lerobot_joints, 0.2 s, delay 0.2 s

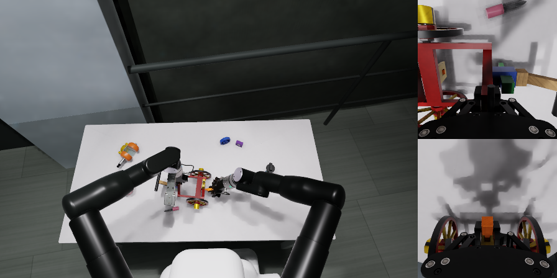R joints 90 33 -119 -91 -114 -19 -23, 416 -34 53, 8 51 -86, -99 16 0, 14. L joints -105 27 122 -86 9 -43 -59, 440 110 119, -1 0 -100, 16 99 0, 12. Camera 50 -2 1277, 46 -3 -89, -6 -100 0
{"right_j1.pos": 90.0, "right_j2.pos": 32.9, "right_j3.pos": -119.1, "right_j4.pos": -90.8, "right_j5.pos": -114.4, "right_j6.pos": -19.3, "right_j7.pos": -23.3, "right_grip.pos": 20, "left_j1.pos": -105.3, "left_j2.pos": 27.3, "left_j3.pos": 122.3, "left_j4.pos": -85.9, "left_j5.pos": 9.4, "left_j6.pos": -42.7, "left_j7.pos": -58.8, "left_grip.pos": 18}

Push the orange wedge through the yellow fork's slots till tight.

{"right_j1.pos": 89.7, "right_j2.pos": 31.0, "right_j3.pos": -118.4, "right_j4.pos": -89.9, "right_j5.pos": -113.4, "right_j6.pos": -20.3, "right_j7.pos": -22.6, "right_grip.pos": 0, "left_j1.pos": -105.3, "left_j2.pos": 27.3, "left_j3.pos": 122.3, "left_j4.pos": -85.9, "left_j5.pos": 9.4, "left_j6.pos": -42.7, "left_j7.pos": -58.8, "left_grip.pos": 0}
